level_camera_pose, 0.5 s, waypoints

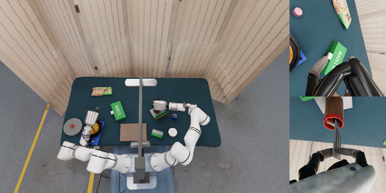R 118 1225 628, -14 71 69, -98 1 -22, 1, tips 15 98 108, 5 107 145, -8 78 94, -25 81 77, -43 76 77. L -376 1196 535, 25 68 69, 40 -72 57, 43, tips 22 91 124, 45 127 144, 34 76 79, 51 74 70, 61 80 51. Camera 1396, 1 87 49, 100 -1 0
R529806407486571569402501478001t500500500i500500500m500500500r500500500l500500500 L406799384525568569540428557043t500500500i500500500m500500500r500500500l500500500

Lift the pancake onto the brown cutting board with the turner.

R528781408484576563402494483000 L406799384524569569540428557050i500499500
